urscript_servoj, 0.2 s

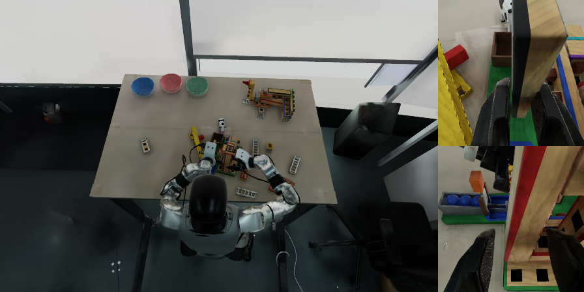R joints -44 -61 38 -1 47 19 52, 298 -71 102, 17 85 -50, 97 -22 -4, 44. L joints -46 21 -33 -11 -68 46 59, 371 10 97, 86 -19 -47, -21 -98 2, 16. Camera -180 -18 1139, 48 0 -88, 4 -100 2
servoj([-0.7717, -1.0585, 0.6714, -0.0148, 0.8258, 0.3300, 0.9042]) # right
rq_move(117) # right
servoj([-0.8069, 0.3686, -0.5846, -0.1934, -1.1920, 0.8106, 1.0313]) # left
rq_move(206) # left

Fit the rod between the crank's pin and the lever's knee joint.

servoj([-0.7797, -1.0322, 0.6860, -0.0232, 0.8160, 0.3449, 0.8806]) # right
rq_move(111) # right
rq_move(255) # left
